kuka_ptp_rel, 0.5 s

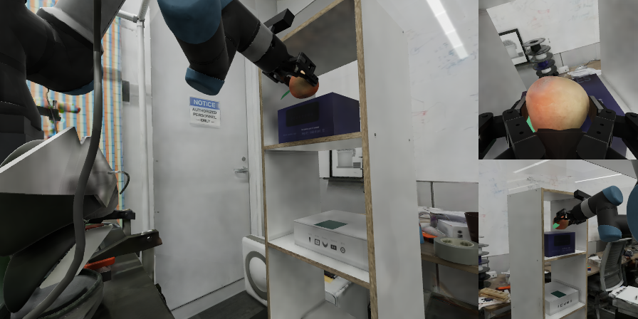R joints -218 -56 132 -231 -55 0, 611 -124 162, 94 0 -34, -9 -97 -24, 68. Camera 146 -461 -56, 58 81 3, 81 -58 -4

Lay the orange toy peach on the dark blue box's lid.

PTP_REL {A1 2.71, A2 3.91, A3 -5.86, A4 1.26, A5 -2.48, A6 1.30}
GRIP(28.1)
